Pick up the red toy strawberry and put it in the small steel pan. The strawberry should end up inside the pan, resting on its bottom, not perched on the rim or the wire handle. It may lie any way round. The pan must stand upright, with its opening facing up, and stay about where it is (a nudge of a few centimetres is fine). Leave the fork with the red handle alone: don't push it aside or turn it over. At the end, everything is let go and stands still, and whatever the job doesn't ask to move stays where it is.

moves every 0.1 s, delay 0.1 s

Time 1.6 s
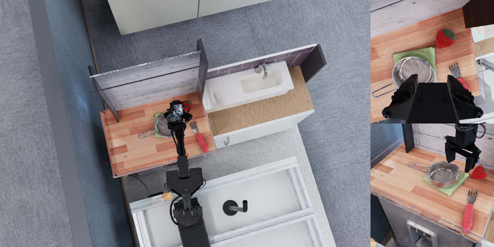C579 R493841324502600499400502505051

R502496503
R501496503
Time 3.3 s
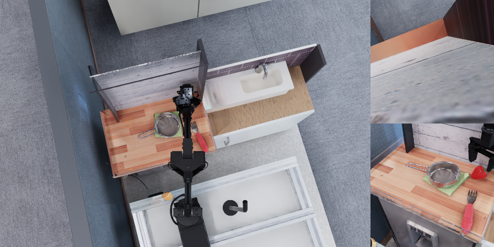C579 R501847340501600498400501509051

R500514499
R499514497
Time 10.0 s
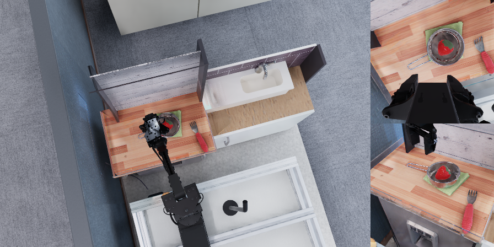C579 R473830310499600501400499509050

R501499498
hold
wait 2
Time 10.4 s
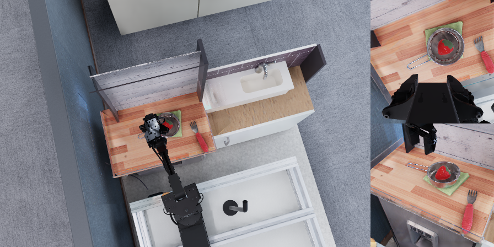C579 R473830310500600501400500509050

hold
hold
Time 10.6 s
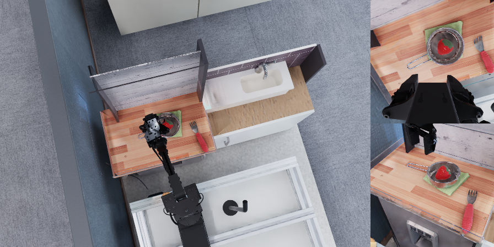C579 R473830310500600501400500509050

hold
hold
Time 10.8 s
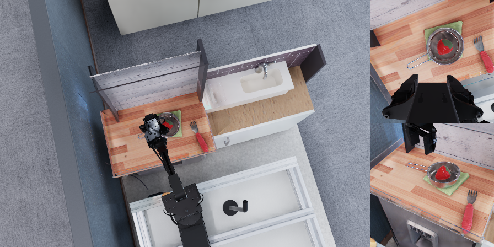C579 R473830310500600501400500509050

hold
hold
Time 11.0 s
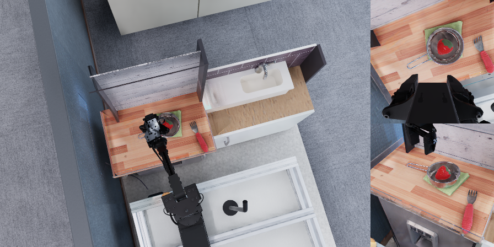C579 R473830310500600501400500509050

hold
hold
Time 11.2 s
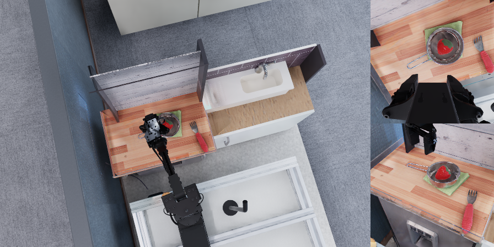C579 R473830310500600501400500509050

hold
hold
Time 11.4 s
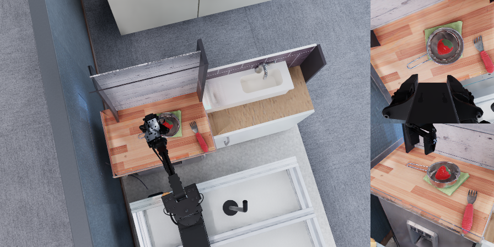C579 R473830310500600501400500509050

hold
hold
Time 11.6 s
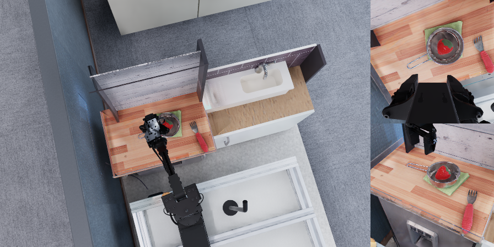C579 R473830310500600501400500509050

done
